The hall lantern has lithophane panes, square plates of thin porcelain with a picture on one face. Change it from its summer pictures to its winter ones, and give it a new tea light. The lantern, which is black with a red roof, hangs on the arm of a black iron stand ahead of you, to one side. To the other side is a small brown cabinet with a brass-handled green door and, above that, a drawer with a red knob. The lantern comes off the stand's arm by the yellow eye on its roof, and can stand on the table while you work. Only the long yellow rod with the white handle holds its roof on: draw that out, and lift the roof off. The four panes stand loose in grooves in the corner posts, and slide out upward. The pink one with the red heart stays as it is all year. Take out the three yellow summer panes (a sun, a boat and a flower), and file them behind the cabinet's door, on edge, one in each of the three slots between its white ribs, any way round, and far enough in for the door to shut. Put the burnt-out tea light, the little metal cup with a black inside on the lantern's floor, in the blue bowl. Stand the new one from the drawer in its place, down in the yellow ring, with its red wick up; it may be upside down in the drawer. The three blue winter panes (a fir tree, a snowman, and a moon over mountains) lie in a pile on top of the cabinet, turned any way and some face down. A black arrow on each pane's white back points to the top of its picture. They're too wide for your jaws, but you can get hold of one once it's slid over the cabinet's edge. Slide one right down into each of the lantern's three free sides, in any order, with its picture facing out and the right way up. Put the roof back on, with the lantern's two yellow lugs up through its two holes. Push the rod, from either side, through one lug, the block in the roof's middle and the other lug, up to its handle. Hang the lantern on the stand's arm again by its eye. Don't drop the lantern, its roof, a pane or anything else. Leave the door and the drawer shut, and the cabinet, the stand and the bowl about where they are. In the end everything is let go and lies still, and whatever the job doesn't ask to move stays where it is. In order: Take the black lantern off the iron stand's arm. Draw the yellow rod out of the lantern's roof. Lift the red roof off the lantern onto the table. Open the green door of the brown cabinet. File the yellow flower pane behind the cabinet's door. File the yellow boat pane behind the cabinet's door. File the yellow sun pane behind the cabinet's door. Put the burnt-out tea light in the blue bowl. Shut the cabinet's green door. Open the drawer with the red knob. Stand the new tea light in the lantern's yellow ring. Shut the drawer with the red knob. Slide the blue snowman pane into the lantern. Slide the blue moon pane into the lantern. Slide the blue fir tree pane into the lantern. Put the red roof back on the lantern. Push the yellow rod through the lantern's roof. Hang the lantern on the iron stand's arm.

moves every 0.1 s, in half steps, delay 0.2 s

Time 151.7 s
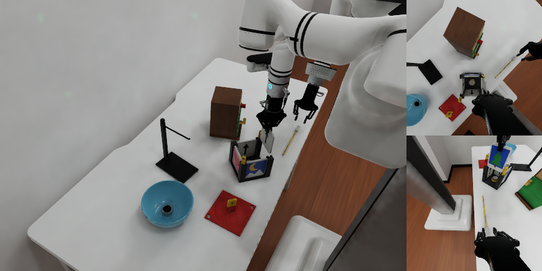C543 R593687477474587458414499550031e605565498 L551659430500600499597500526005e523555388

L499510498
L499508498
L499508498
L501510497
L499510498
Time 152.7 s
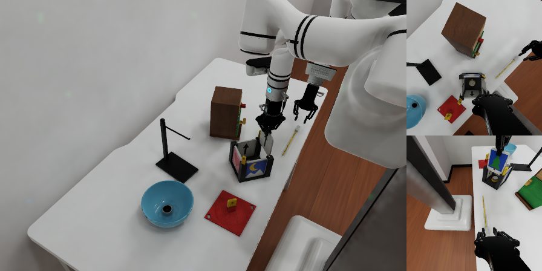C543 R593687477474587458414499550031e605565498 L551662429500600499597500526005e524558388

hold
L503524496
L504546496
L506556495
L506556499
L504552500
L503548501
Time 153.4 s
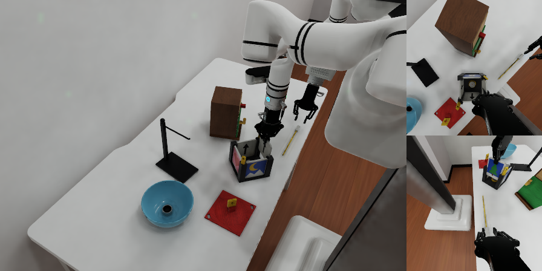C543 R593687477474587458414499550031e605565498 L551673429500600499597500526005e527564388

L502532499
L502520499
L501510502e503520492
L498508501e503520492
L502504499501500502516
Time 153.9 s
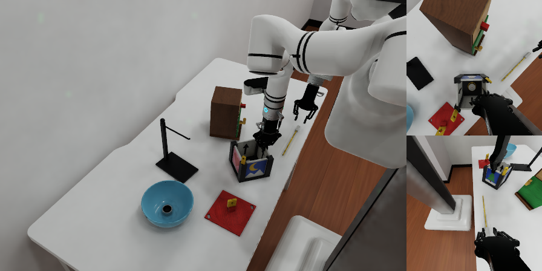C543 R593687477474587458414499550031e605565498 L551680429500600499597500526005e529569388

L501500497501500502516
L502500499500500500513
hold
hold
hold
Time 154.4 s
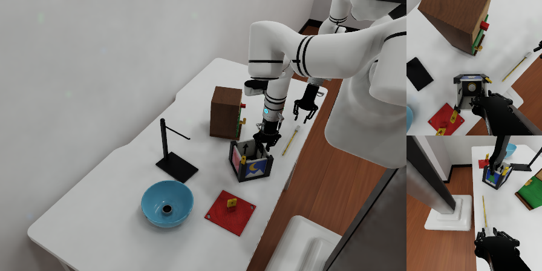C543 R593687477474587458414499550031e605565498 L550680429499600500597501526019e529570387

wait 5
L495460498
L487418497
L454414471498500496509
L429430439496498493509
L412456410497496490516
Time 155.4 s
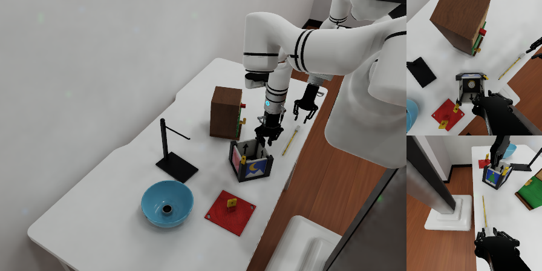C543 R593687477474587458414499550031e605565498 L550668427502600499597498525021e523565382

L412472403503496487512
L415496393512496487514
L421510390517496489508
L433534384520496499506
L443550385521494507500
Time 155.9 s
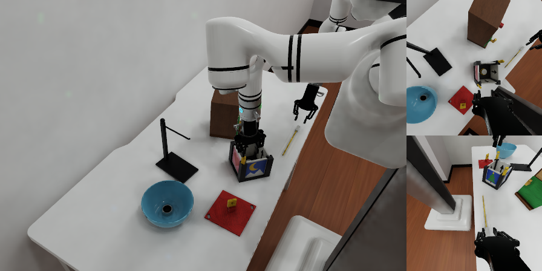C543 R593687477474587458414499550031e605565498 L531663404514599505596486523043e508560354

L465562390513496521500
L469566397504494534500e539556400
L495538445501502520500e530548445
L509516478
hold
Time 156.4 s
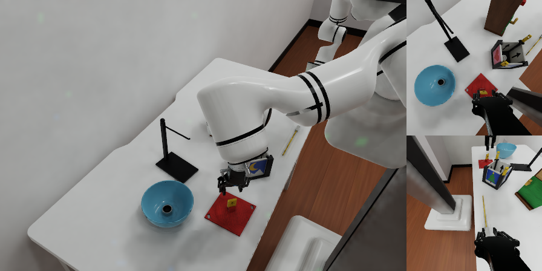C543 R593687477474587458414499550031e605565498 L521676380496599514597500525045e510564326

hold
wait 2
L500522504500500500495
L499544507500502500495
L502548504
L502540499e523544493
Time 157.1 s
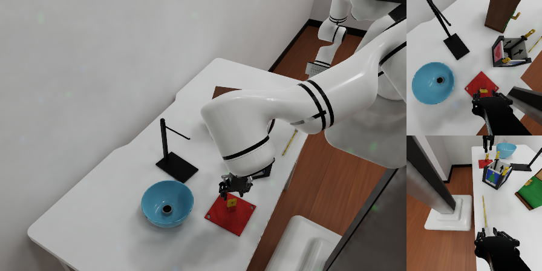C543 R593687477474587458414499550031e605565498 L521681381496599515597500524041e513569324

L499526498e522536487
L504516494
L501506497498498501460
L500502500500498500460
L500500500500500500472
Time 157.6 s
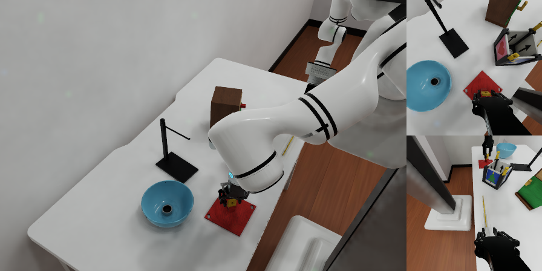C543 R593687477474587458414499550031e605565498 L521686381496599515597500524027e515574323

L502500499500500500475
L502500499500500500475
L500500500500500500475
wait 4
L495452498
L490404498499500503490
L485378505
L491380504
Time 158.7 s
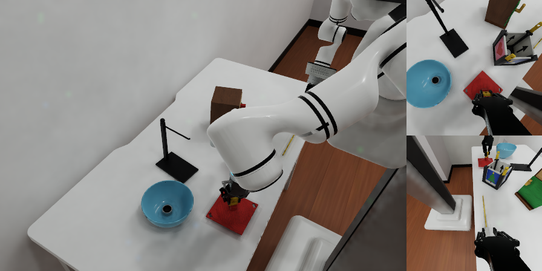C543 R593687477474587458414499550031e605565498 L521677381496599515597500525026e513570324

L501388524498486496490
L509394545495472489490
L523428582493446490490
L532462609491422496490
L545496621499418507490
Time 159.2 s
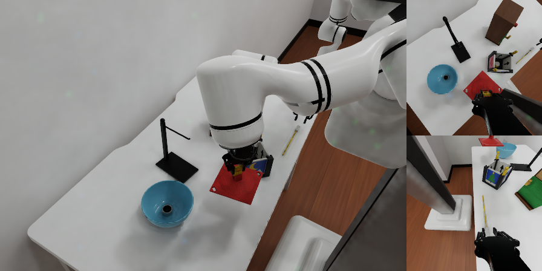C543 R593687477474587458414499550031e605565498 L522652390498599510587496550026e508558333

L546512620504418518490
L535512570504458512490
L521504530
hold
hold
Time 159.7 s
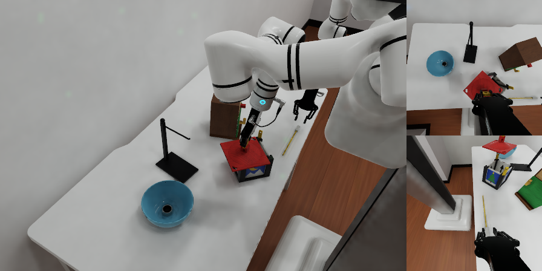C543 R593687477474587458414499550031e605565498 L530652410487599507550500587026e510564362

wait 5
L518502527
L536502554500502500490
L546502566
L544502565
L532508551
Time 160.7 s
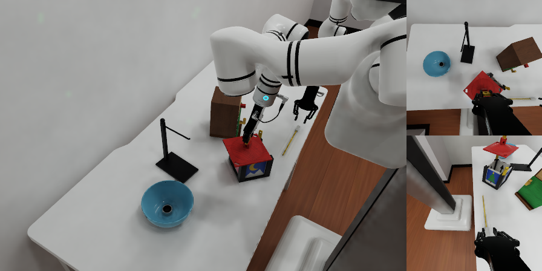C543 R593687477474587458414499550031e605565498 L535653420486599507550500587026e514565370

L522512540500500500490
L511508521
L507502510
hold
hold
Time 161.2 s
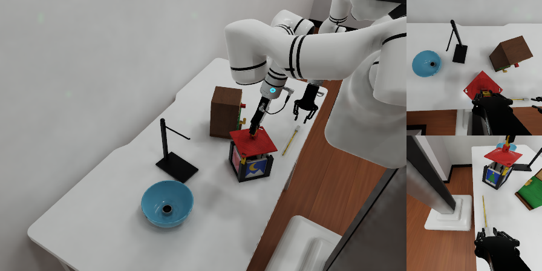C543 R593687477474587458414499550031e605565498 L539654426486599507550501587026e519567378

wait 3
L501502502
L501504502
L500506500
L499508498
L501510497
L502512499
L501516497
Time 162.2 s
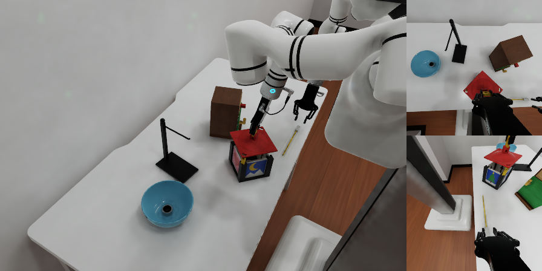C543 R593687477474587458414499550031e605565498 L539655427486599507550500587026e519567378

L501524497
L501530497
L501530497
L499526498
L500518500
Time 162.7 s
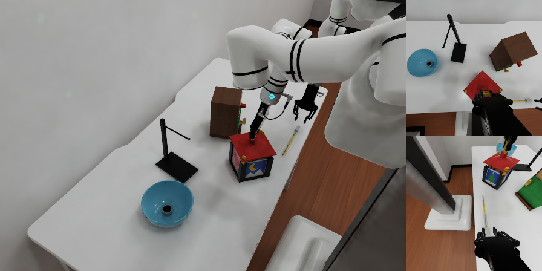C543 R593687477474587458414499550031e605565498 L539661427486599507550500587026e520570378

L500514500
L499508498
L499504498
hold
hold
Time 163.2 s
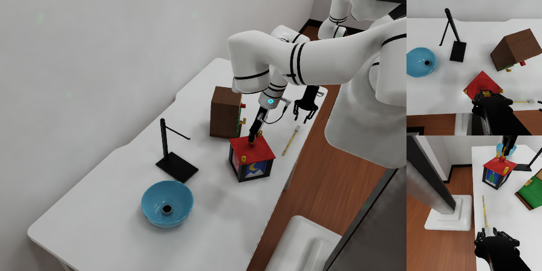C543 R593687477474587458414499550031e606567497 L539663427486599507550500587026e521571377

R502522499
R503546496497500499500
R504550494
R504540494
R501524497
R500514500501500502500
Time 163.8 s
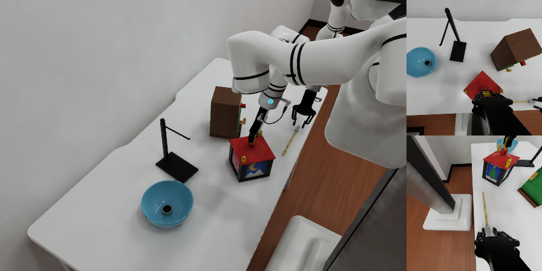C543 R593695477474587457414500551031e607573495 L539664427486599507550500587026e521571377

R500504500501500502470
R500502500500500500469
R498500501500500500481
R500500500500500500491
R500500500500500500491
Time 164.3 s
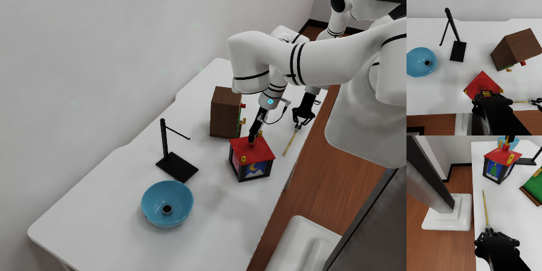C543 R593697477474587457414499550010e607572495 L539664427486599507550500587026e521571377

R500500500500500500491
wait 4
R498452505 L500500500501500502519
R496406509503500501491 L500500500501500502519
R487382518 L502500499500500500517
R486380516
R458414519501500502491 L494462492
R426446526497498504491 L481424485501498502500
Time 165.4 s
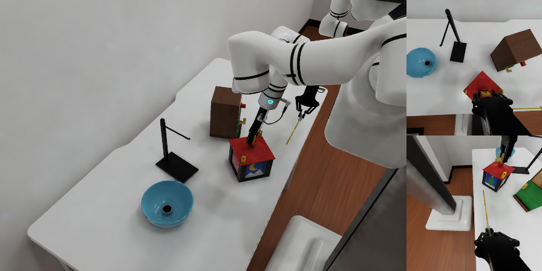C543 R592675478474587457414499551010e602558498 L539663426486599507550501587043e518570374

R397476536499496503491 L452438448
R390496544 L432474409503502505500
R429502524 L422492385
R479502502 L424488388
R506502495e490502494 L430482392499496498500e466456374
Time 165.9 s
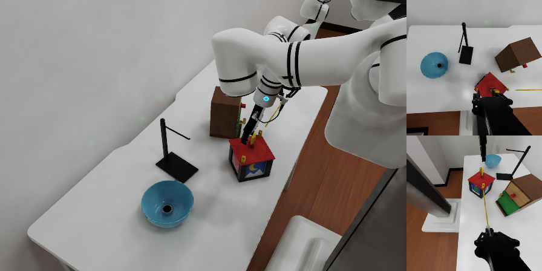C543 R572670486473586457413498550010e595552496 L527653409485598509551500586043e511564359

L436478394e480446376
L458484434
L480494474
hold
hold
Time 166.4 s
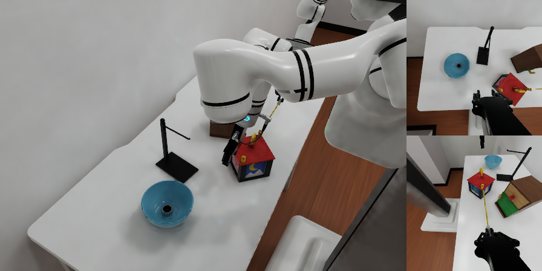C543 R572670485474586457413499549010e593553495 L517650392485599508550501587043e506558339

hold
hold
hold
hold
R494500492
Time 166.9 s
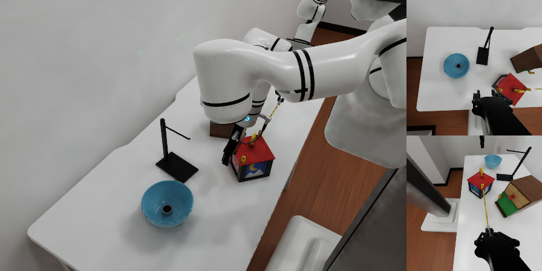C543 R572670485474586457413499549010e593553494 L517650393485599508550500587043e506557339

R489500483
R487500479
R487500479498498501491
R487500482
R487500484
R489500483
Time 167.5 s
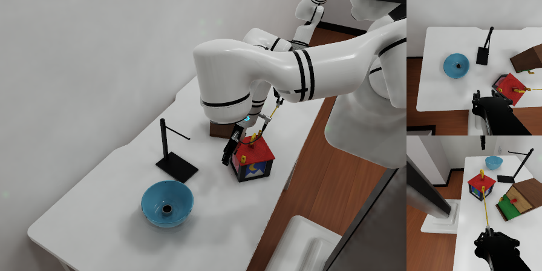C543 R569670480474586456413499549010e591552493 L517650393485599508550500587043e506557339

R492502484
R494502492
R496500497
hold
hold
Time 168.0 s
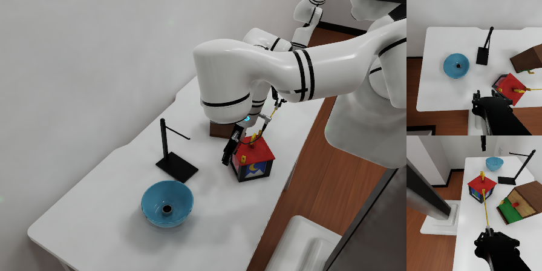C543 R568670478474586456413499549010e588551492 L517650393485599508550500587043e506557339

R487498478
R473498455
R466498445
R471498450
R480500465
R488500477
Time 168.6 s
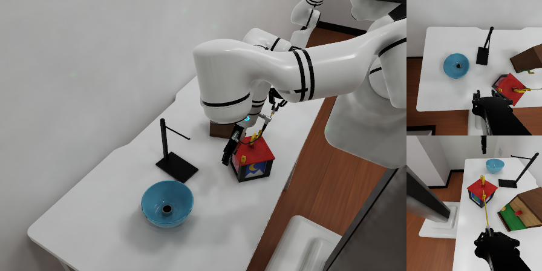C543 R563670469474586456413499549010e586549490 L517650393485599508550500587043e506557339

R491500482
R491500482
R493500490
hold
hold
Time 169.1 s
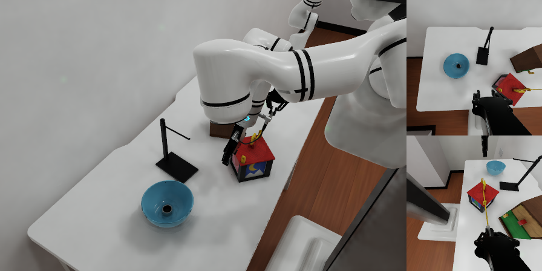C543 R561670464474586456413499549010e583548488 L517650393485599508550500587043e506557339

hold
R488500481500502500508
R479498462
R472498449
R475500454
R478500455
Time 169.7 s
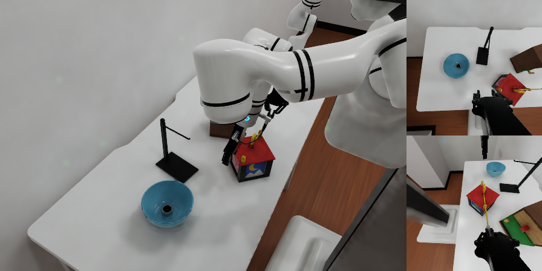C543 R556670457474586456413499550010e581547485 L517650393485599508550500587043e506557339

R479500457
R484500468
R490500480
R494500487
R493500486
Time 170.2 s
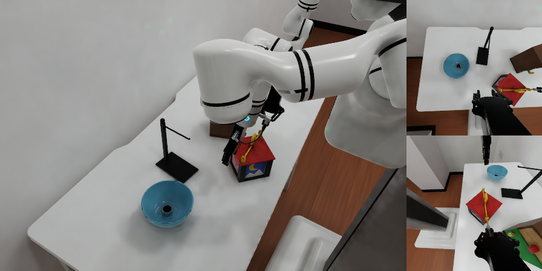C543 R552670449474586456413499549010e577546482 L517650393485599508550500587043e506557339

R492500484
R492500484
R492500484
R493502486
R496502491
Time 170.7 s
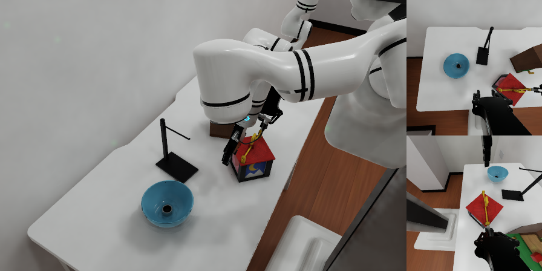C543 R550670446474586456413499549011e576546480 L517650393485599508550500587043e506557339

hold
hold
hold
R499498498500500500520
R500498500500500500520
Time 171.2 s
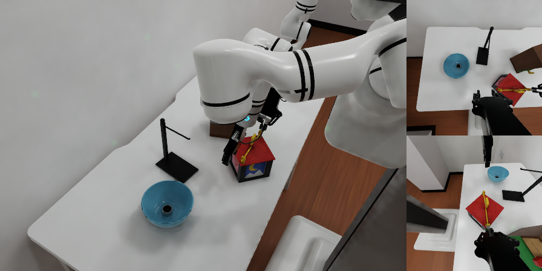C543 R550670445474586456413499549013e576546480 L517650393485599508550500587043e506557339

R501500502500500500514
hold
hold
hold
hold
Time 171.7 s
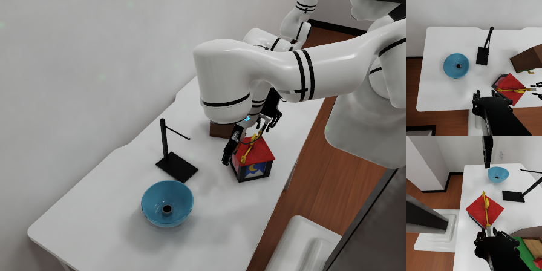C543 R550670445474586456413499549029e576544480 L518650394486599507549501587043e507559346

L533502548497502495500
L564504598496502493500
R503462514 L582506624500504496500
R508424530500502500500 L582512615
R526430565499504503513 L577518609502504504500
R548454592498504501513 L571520607504502507500
R566472610499504498512 L544514561501502506500
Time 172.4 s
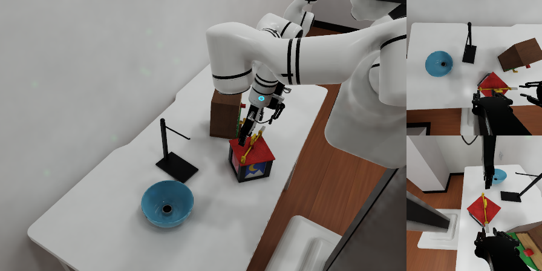C543 R552660450473585455413499550034e579538482 L533652418488599508549499587043e511562366

R559472605498500501506 L518506518
R560474602501498502500
R560474598503498501500
R533484557
R510496520
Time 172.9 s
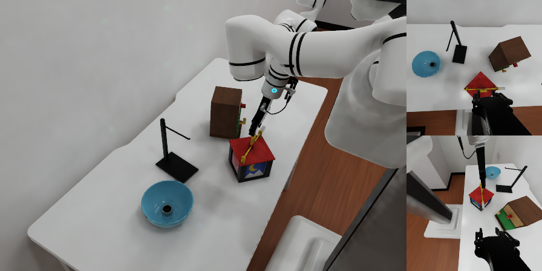C543 R570653478474586456413499549046e588534491 L539654426485599508550500587043e518565378

R496498496
hold
hold
L502524499
L501548497
L505550497
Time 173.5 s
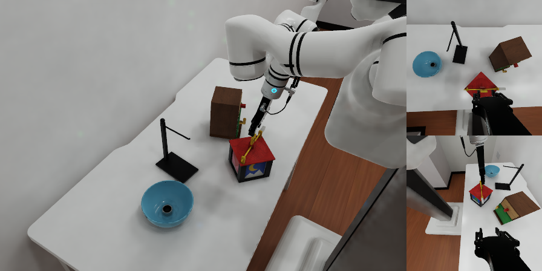C543 R570652479474586456413499550046e591534492 L538655426484598508550501587043e518566378

L504540500
L503524501
L503514501
L501506502500500500460
L502502499500500500460
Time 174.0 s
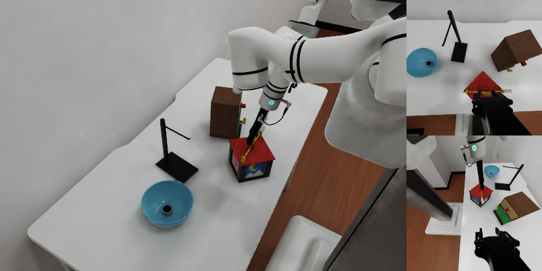C543 R570652479474586456413499550046e591534492 L538664426484598508550501587037e520570378

L502500499499502498468
L502500499499502498475
L502500499502500499475
L502500499502500499475
hold
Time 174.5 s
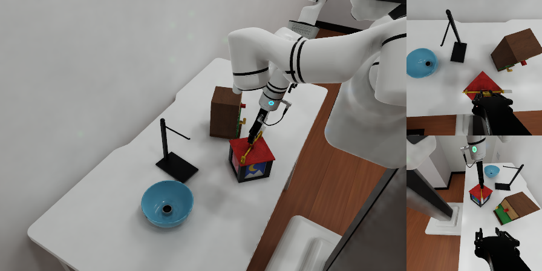C543 R570652479474586456413499550046e591534492 L538664426485598508550501587026e520570378

hold
hold
hold
L498492501
L496482502
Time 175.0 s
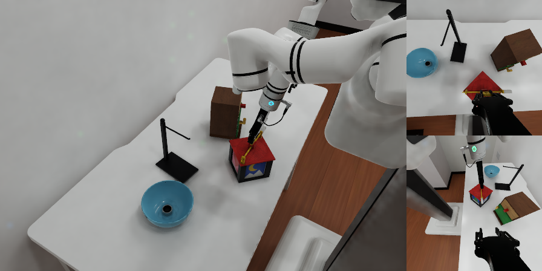C543 R570652479474586456413499550046e591534492 L539664426485599509550500586026e519569377

L489460501
L481444503
L446456491502506504490
L419476480500512504490
L402490473499512503490
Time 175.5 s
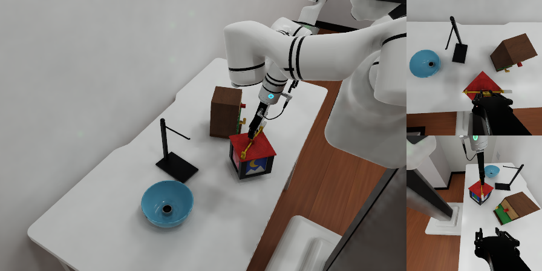C543 R570652479474586456413499550046e591534492 L536656425486599509553500585026e516565374

L403494477500514500490
L403494477503512501490
L403492477503512501490
L409494478501512502490
L408494481501510502490
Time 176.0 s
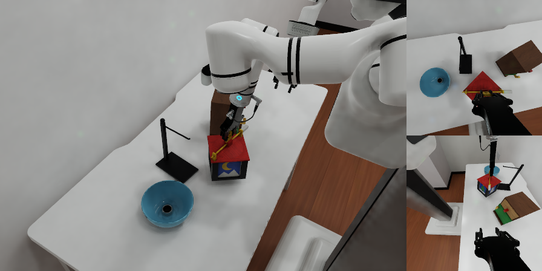C543 R570652479474586456413499550046e591534492 L514655418488599510566500575026e509561361

L425494484503506501490
L436494487503502501490
L448496490
L453496495
L470496499
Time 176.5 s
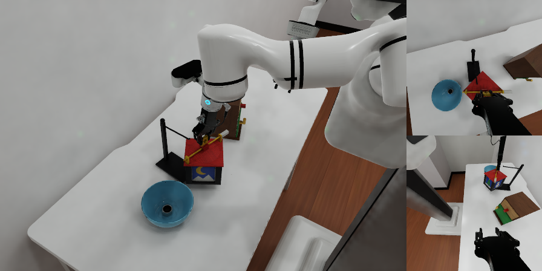C543 R570652479474586456413499550046e591534492 L497655414488599511572500570026e506558353

L487496502
L497496504
L497496504
L497496504
L498496505
L497496504
hold
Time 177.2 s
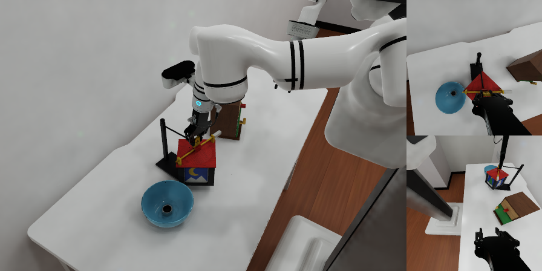C543 R570652479474586456413499550046e591534492 L494655413488599512571500571026e506558352

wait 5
L493500499
L485498501500502500490
L482498504
L484500508500496500490
L487502511500494500490
L493504513501494497490
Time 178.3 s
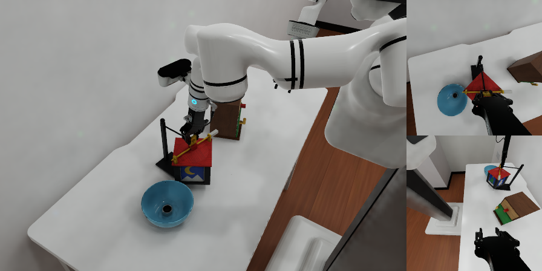C543 R570652479474586456413499550046e591534492 L490654414487598512571501570026e506558353

L491504513501494497490
L488504513500492500490
L488504513500492500490
L488506513500492500490
L489506510500492500490
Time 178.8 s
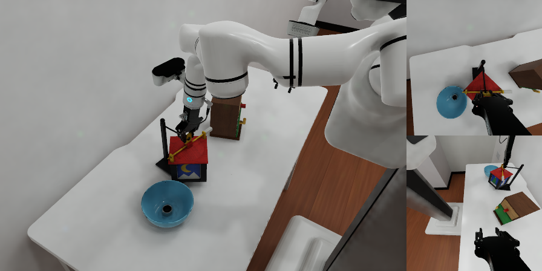C543 R570652479474586456413499550046e591534492 L487655417487599511567501574026e507558356

L494508510
L496508506
L497510504
L499506503
L501504502
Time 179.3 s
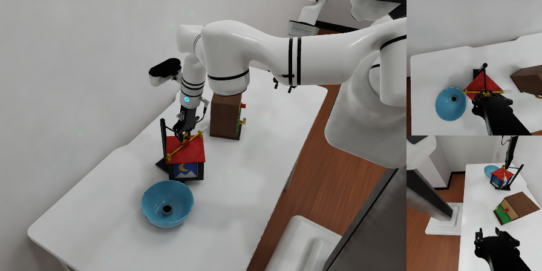C543 R570652479474586456413499550046e591534492 L484656418486598511565501576026e508559359

hold
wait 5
L502500499500498500521
L502500499500498500521
L502502499500500500518
hold
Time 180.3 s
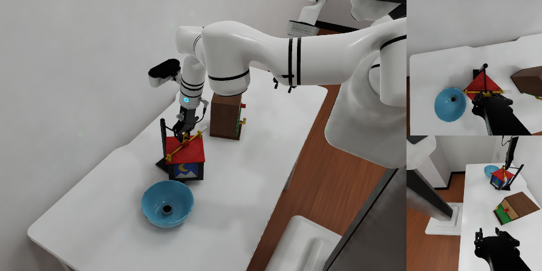C543 R570652479474586456413499550046e591534492 L485656419486598511564500577041e508560359

hold
hold
hold
L496470496
L492438493
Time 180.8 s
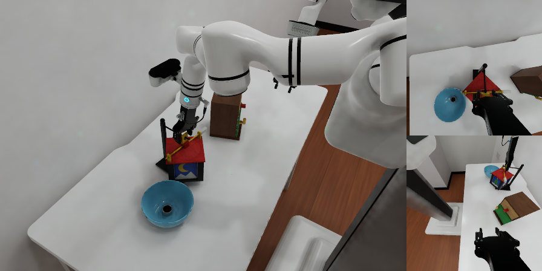C543 R570652479474586456413499550046e591534492 L485656419486598511564500577045e507558358

L493422472
L501426448
L510436421
L514440412
L507466443
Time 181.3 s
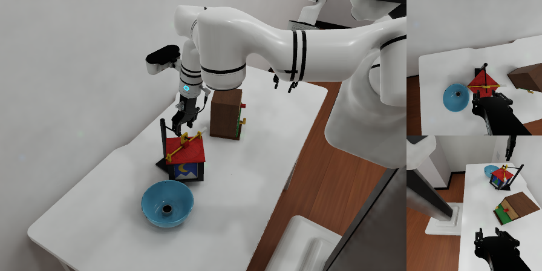C543 R570652479474586456413499550046e591534492 L486639408487598511564500577045e505551349

L497488477
hold
hold
hold
hold
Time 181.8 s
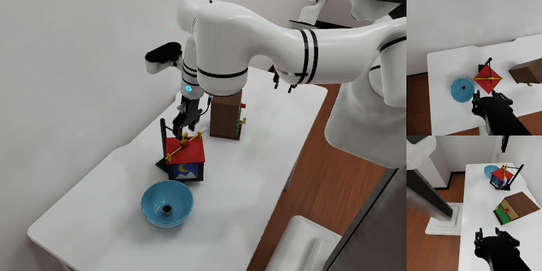C543 R570652479474586456413499550046e591534492 L487637402486599510564501577045e504547341

hold
hold
hold
hold
hold
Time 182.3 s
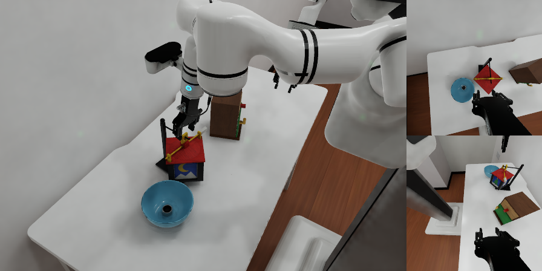C543 R570652479474586456413499550046e591534492 L487637403486598511564501577045e504547341

hold
hold
hold
hold
hold
